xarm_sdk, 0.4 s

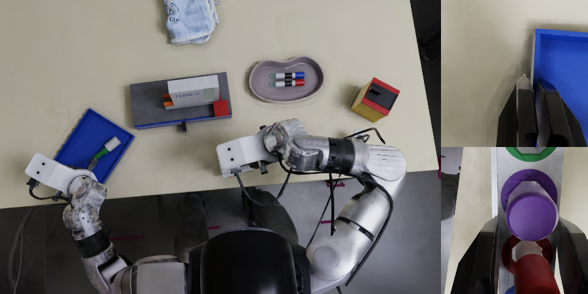R 215 -44 80, -8 33 -94, 98 21 0, 30. L 226 385 16, 40 54 -74, 81 -58 1, 3. Camera 114 31 921, 15 -1 -99, -7 -100 0
right.set_servo_cartesian([215.3, -44.1, 79.9, -179.8, -19.8, 102.2])
right.set_gripper_position(316)
left.set_servo_cartesian([226.3, 384.7, 16.2, 179.3, -42.2, 54.8])
left.set_gripper_position(32)

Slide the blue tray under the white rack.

right.set_servo_cartesian([215.4, -44.2, 79.8, -179.8, -19.8, 102.1])
right.set_gripper_position(158)
left.set_servo_cartesian([217.0, 386.4, 11.3, 179.8, -41.3, 42.2])
left.set_gripper_position(0)
